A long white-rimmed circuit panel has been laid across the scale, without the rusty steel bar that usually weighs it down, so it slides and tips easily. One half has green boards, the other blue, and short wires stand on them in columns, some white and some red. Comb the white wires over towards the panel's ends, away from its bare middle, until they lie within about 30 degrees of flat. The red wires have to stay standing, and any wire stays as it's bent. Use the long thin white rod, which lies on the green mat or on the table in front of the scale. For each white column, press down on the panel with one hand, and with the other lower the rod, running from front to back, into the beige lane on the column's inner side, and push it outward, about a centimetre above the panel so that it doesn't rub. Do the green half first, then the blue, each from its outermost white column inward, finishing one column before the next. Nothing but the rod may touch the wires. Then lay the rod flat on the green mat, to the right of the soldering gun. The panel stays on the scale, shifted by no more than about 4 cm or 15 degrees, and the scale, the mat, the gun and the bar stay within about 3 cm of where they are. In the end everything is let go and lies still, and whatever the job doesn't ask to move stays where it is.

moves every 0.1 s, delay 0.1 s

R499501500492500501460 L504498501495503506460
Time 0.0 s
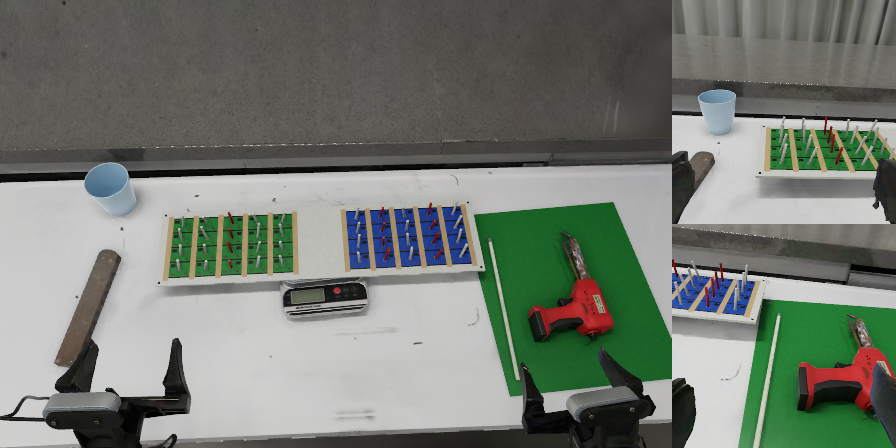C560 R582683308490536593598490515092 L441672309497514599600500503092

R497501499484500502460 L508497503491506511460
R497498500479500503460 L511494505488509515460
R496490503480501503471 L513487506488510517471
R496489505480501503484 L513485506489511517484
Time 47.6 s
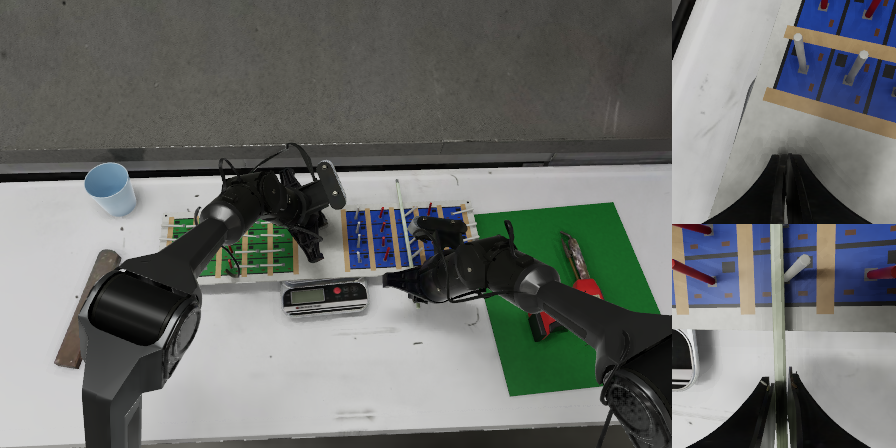C560 R538706342474595519596525508006 L499705372538586533533521408000

R520494508504502501495
R514494508504501501495
R508494507504501501495
R501479506504501502495
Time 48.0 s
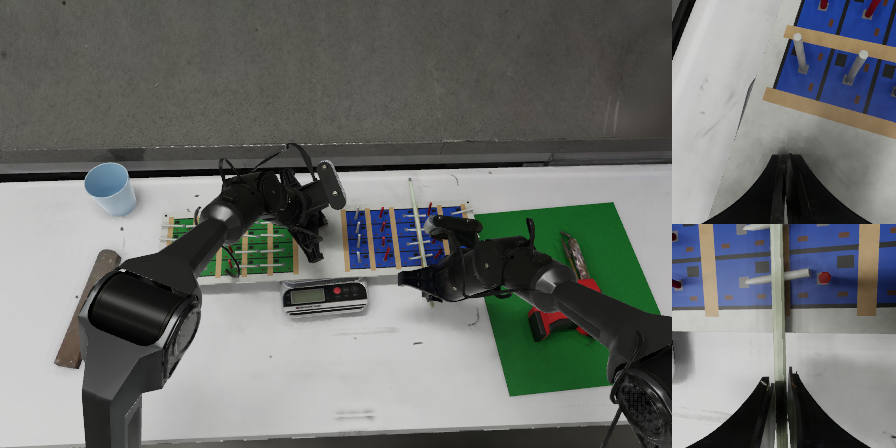C560 R543706343474595519596525508006 L499705372538586533533521408000

R496464506504502502495
R493453505504501502495
R494461506504501501495
R483471499503500501495
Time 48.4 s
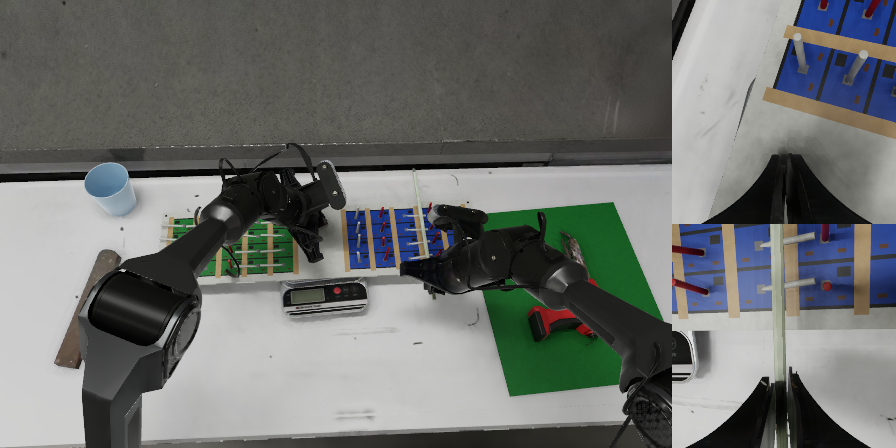C560 R541695343473594520596526506006 L499705372538586533533521408000

R472479492
R464479489503500501495
R474482494504500501495
R473485495504501502495
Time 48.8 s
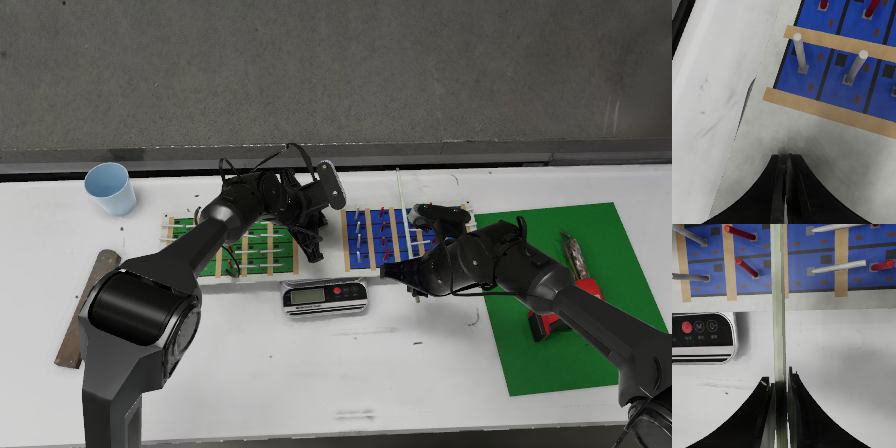C560 R532693338474595518596525507006 L499705372538586533533521408000

R468488493504500502495
R463489491504500502495
R460492489504500502495
R459495489503501502495
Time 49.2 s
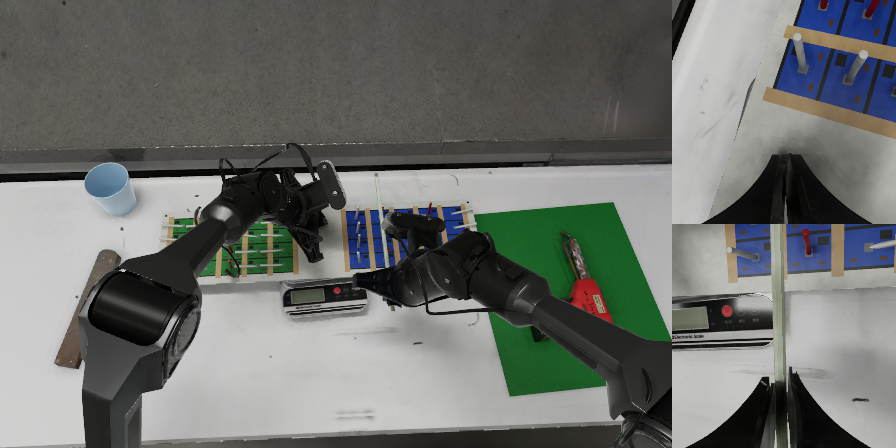C560 R522691333474595519596525507006 L499705372538586533533521408000

R460496490503501502495
R470507497504500502495
R481518503504500502495
R489525507505500502495
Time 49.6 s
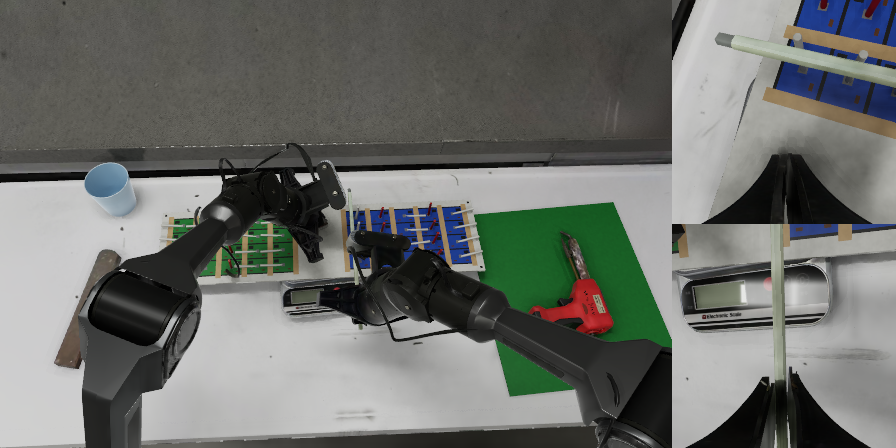C560 R513696329475595518597525506006 L499705372538586533533521408000

R494529509505500502495
R501518509505499503495
R506506509505499503495
R509497509505498503495
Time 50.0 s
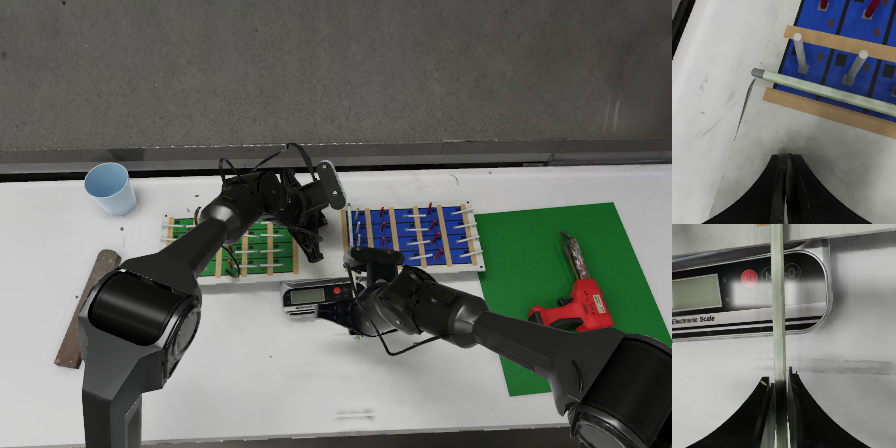C560 R514705329476595519597524506006 L499705372538586533533521408000

R514494510504499503495
R517493510504500503495
R517492509504501503495
R517493509503502503495
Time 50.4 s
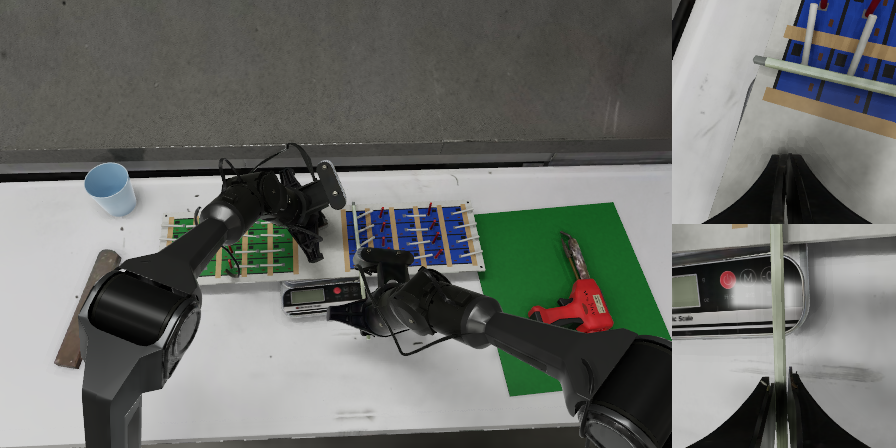C560 R519706329475595519597524508006 L499705372538586533533521408000

R517493509504501503495
R511493508504501503495
R505493507503501503495
R496470507503501503495 L500482500
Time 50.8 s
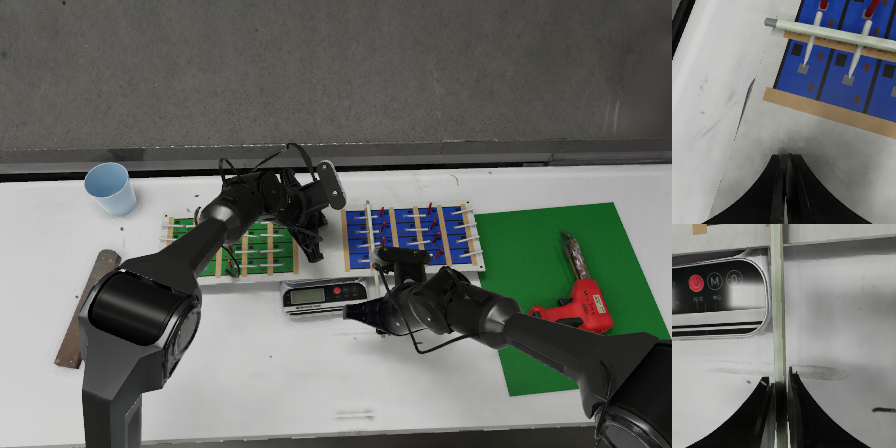C560 R523705330475595519597524507006 L498705372538586533533521408000

R491448506503500503495 L499464499
R506452505504500502495 L500454500
R524467505504500500495 L503443508505500498500
R536484503504499498495 L506434516510499496500
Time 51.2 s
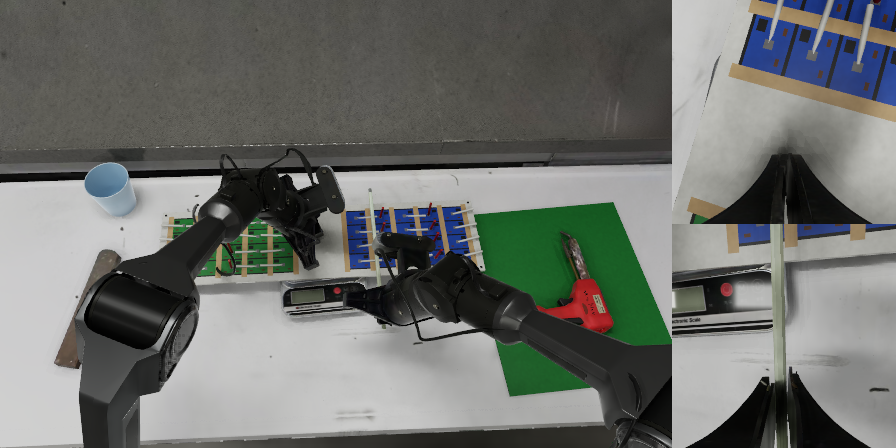C560 R524694330474595520597525506006 L496703366534591522530511405000

R543492503503499497495 L507428518511498495500
R543493502503498498495 L507428517511498495500
R541493503503498498495 L506430516511498495500
R541493503503498498495 L506443516511498495536
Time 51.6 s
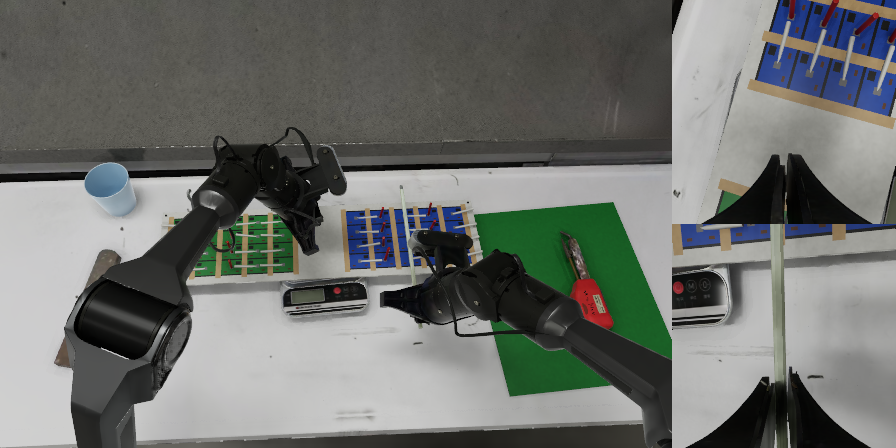C560 R539693330478596520598521507006 L497690367534591522530512405000

R542494502503498497495 L506455516511499495536
R542495502503498497495 L507464516511499494524
R542496501502498497495 L507466516511499494505
R543496501502498497495 L507466517512498494500
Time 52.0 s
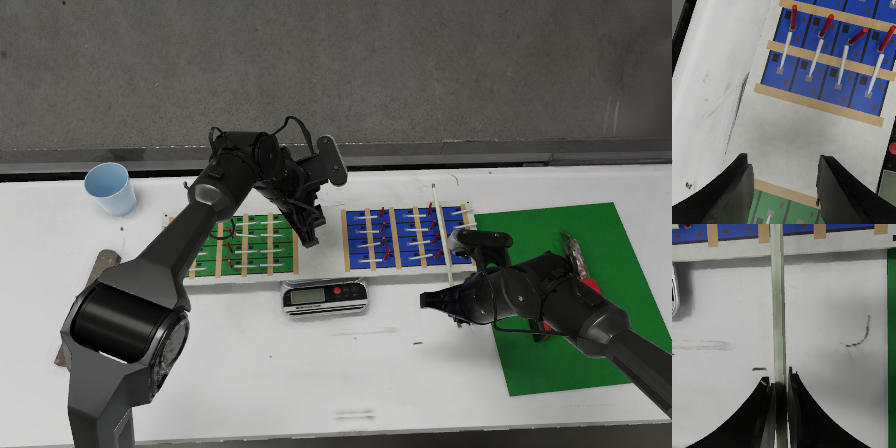C560 R553691329481596521598518508006 L497687366534592522530512405034

R542496501502498497495 L507466517511499494500
R542497501501498497495 L506471515510499495500
R543497500501498497495 L505480511507499496500
R542498500501498497495 L503490507504499497500
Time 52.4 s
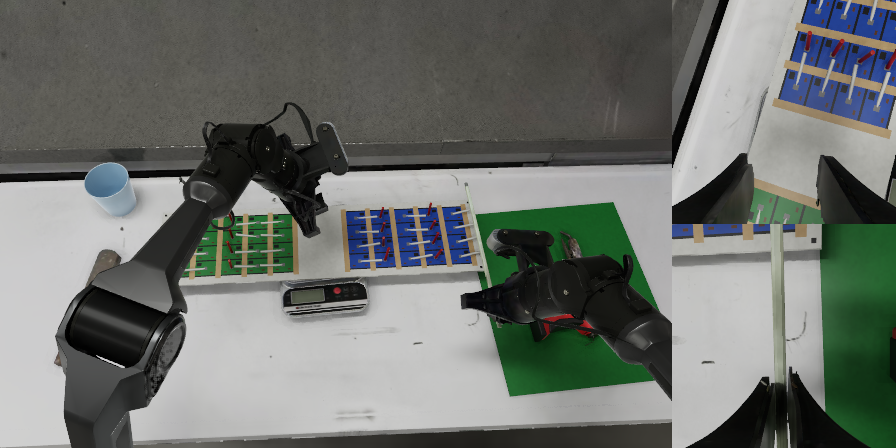C560 R568690329484597521599515509006 L498680370537588529531518407034

R542498499501498496495 L502496504
R543498499501499496495 L501499502
R542498499501499497495
R542498498500499497495
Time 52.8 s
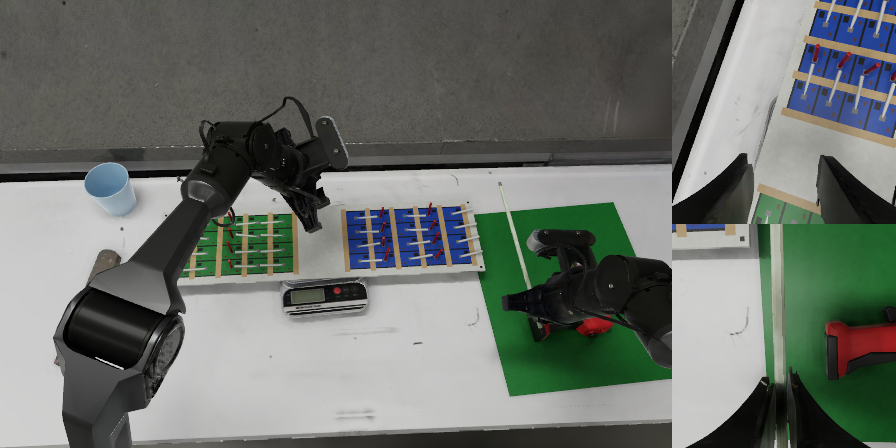C560 R582689329488597521599510510006 L498679371538587531532519407034

R543499498500498497495
R542498499500498497495
R542497501501498497495
R543497501501498497495
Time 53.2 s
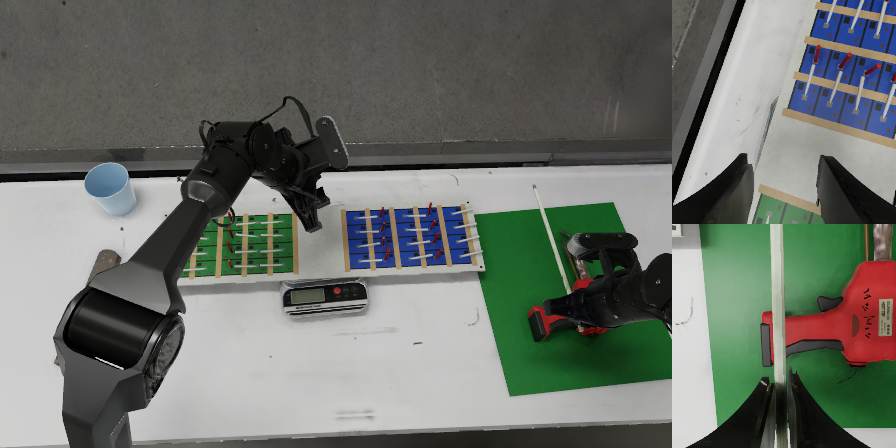C560 R596688328491597521599506511006 L498679371538587531532519407034

R542498501500498497495
R542498501500499497495
R543499500499499498495
R542499500500499498495
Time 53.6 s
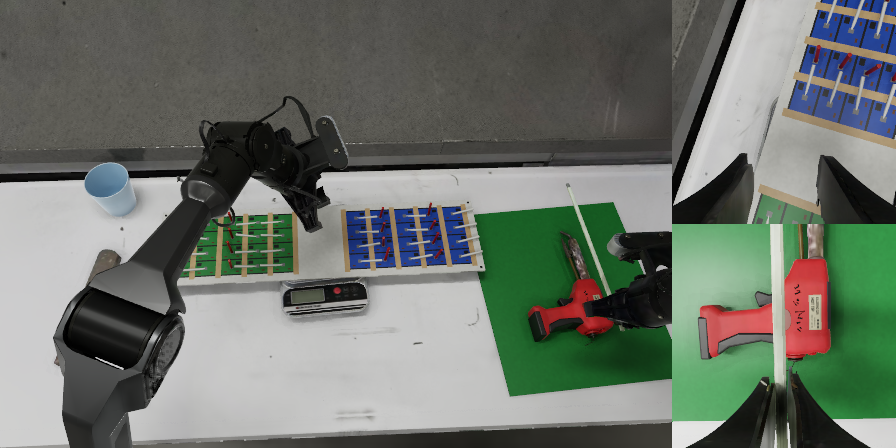C560 R610687327495598522599502512006 L498679371538587531532519407034

R542505500500499498495
R541510500
R538512501500499499495
R531522503
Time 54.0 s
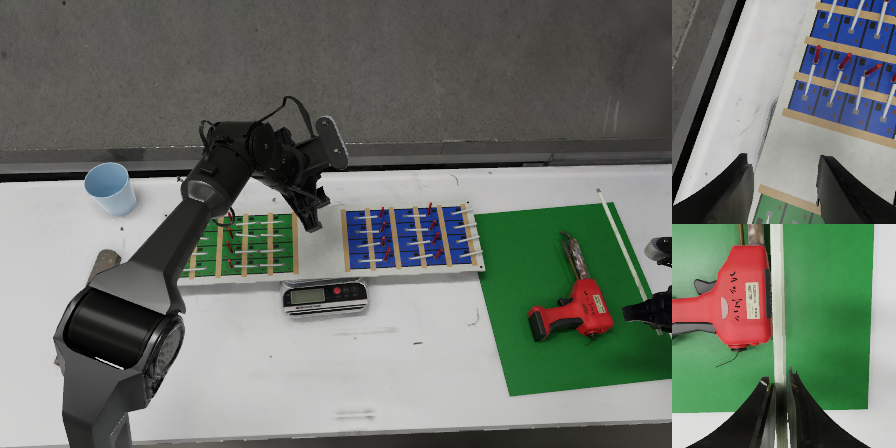C560 R623690326496598520599501513006 L498679371538587531532519407034

R524531504
R519537504
R514537502
R512532501
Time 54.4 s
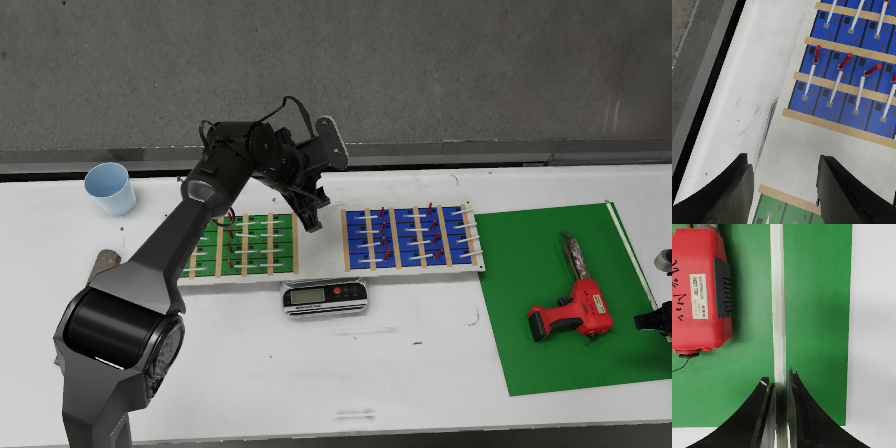C560 R629701327497598520599501514006 L498679371538587531532519407034

R510526501
R509521501
R507518501
R506515500
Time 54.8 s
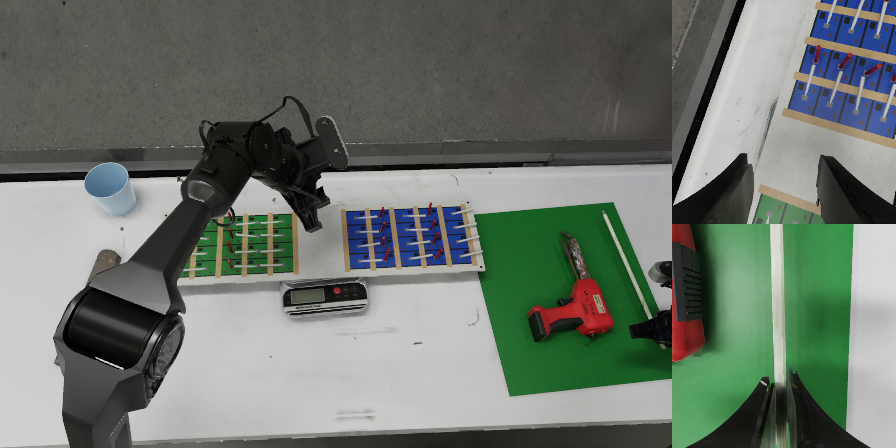C560 R632708327497598521599501514006 L498679371538587531532519407034

R505511500
R504510500
R503509500
R502510499
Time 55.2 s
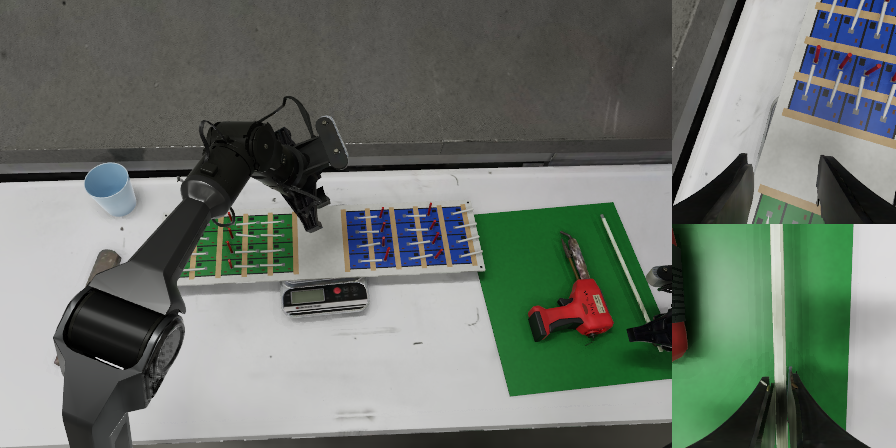C560 R633712327497598521599500514006 L498679371538587531532519407034

R502510499
R501507499
R501504499
R501502499
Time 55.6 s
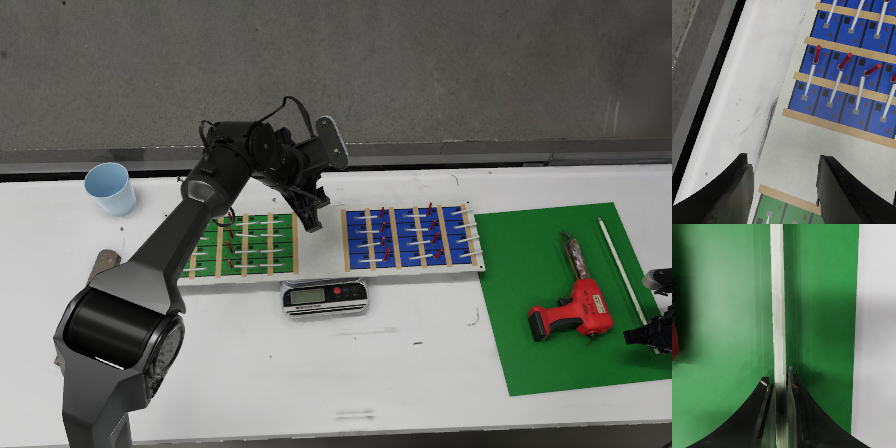C560 R632714327497598521599500514006 L498679371538587531532519407034

R501501499
hold
hold
hold
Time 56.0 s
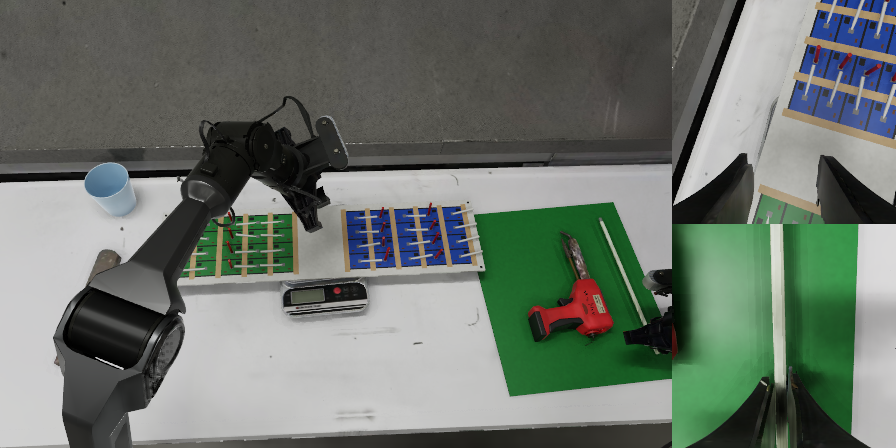C560 R633714327497598522599500513006 L498679371538587531532519407034

hold
hold
hold
R500500500500500499521
R500500500500500499521
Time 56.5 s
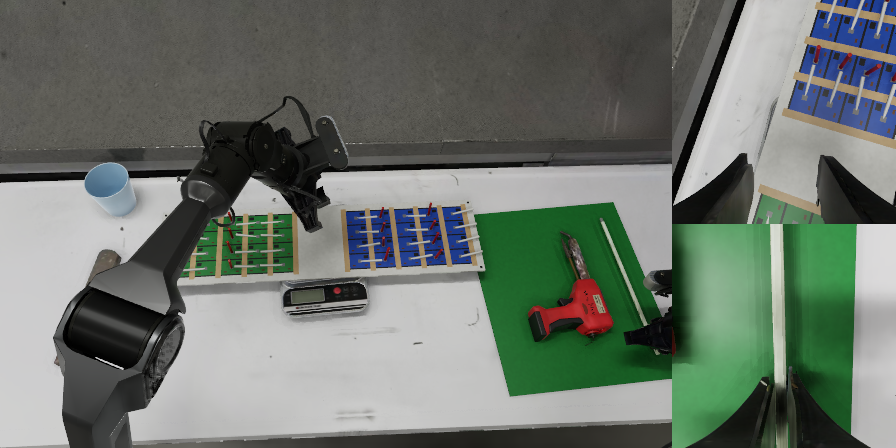C560 R633714327497598522599500513012 L498679371538587531532519407034

R500500500500500500514
hold
hold
hold
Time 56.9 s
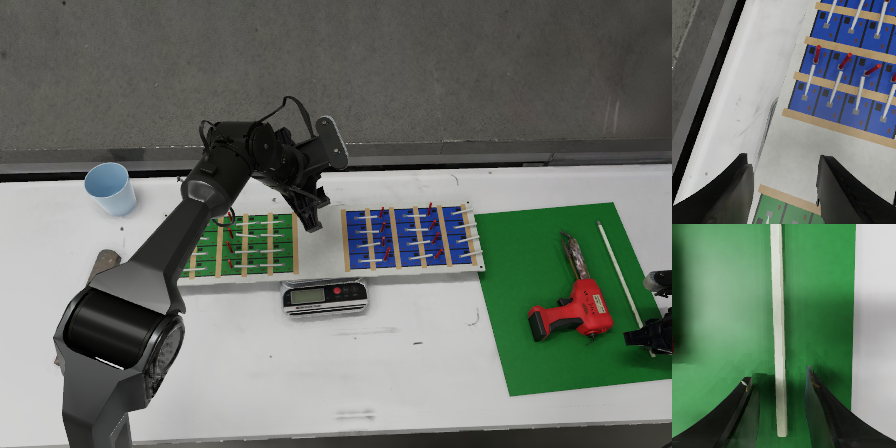C560 R633714327497598522599500513026 L498679371538587531532519407034

R500483501
R500467501
R499447500500500500519
R499436499500500500519
R499454498499500500509
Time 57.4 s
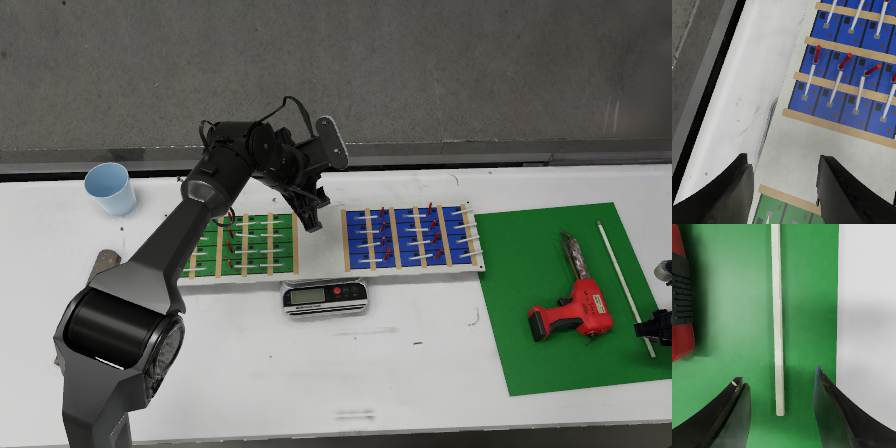C560 R633701328497597523599499514044 L498679371538587531532519407034

R499476497
R500493497
R501497499
R501497500
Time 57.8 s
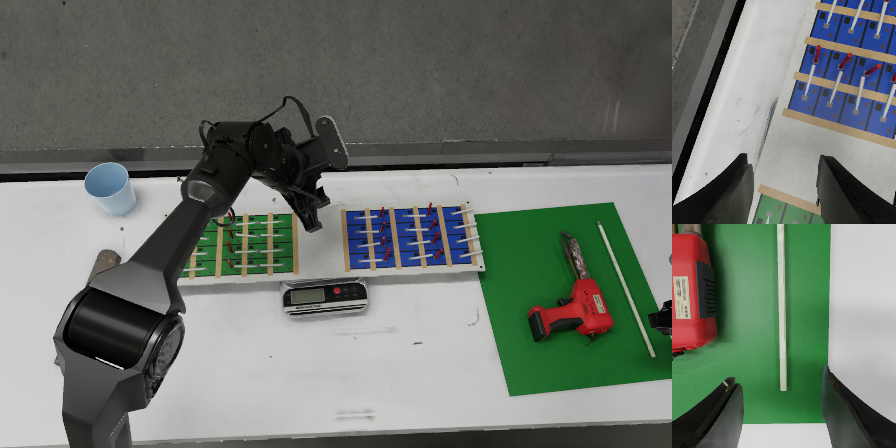C560 R633695327497598521599500514044 L498679371538587531532519407034

R501497500
R501497500
R501498500
hold
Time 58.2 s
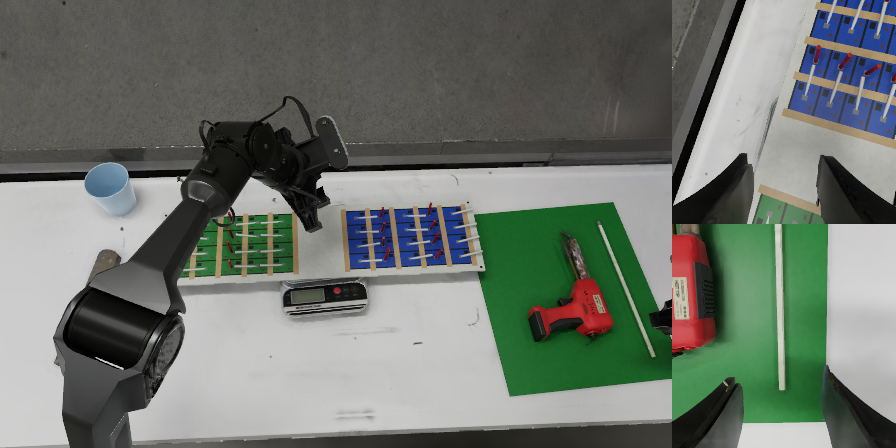C560 R633695327497598521599500513044 L498679371538587531532519407034

hold
hold
hold
hold
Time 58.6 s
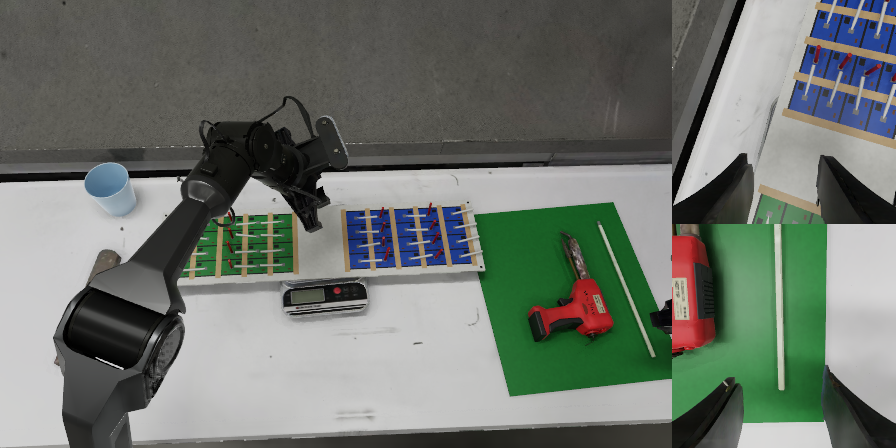C560 R633695327497598522599500513044 L498679371538587531532519407034

hold
hold
hold
hold
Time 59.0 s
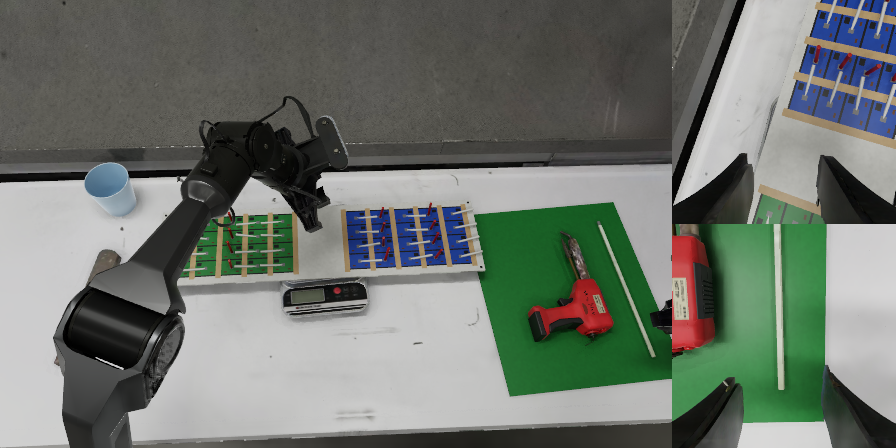C560 R633695327497598522599500513044 L498679371538587531532519407034

hold
hold
hold
hold
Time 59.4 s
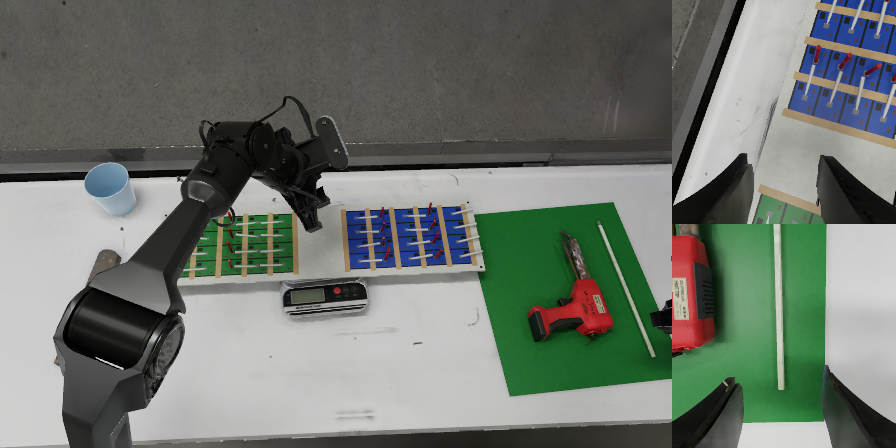C560 R633695327497598522599500513044 L498679371538587531532519407034

done
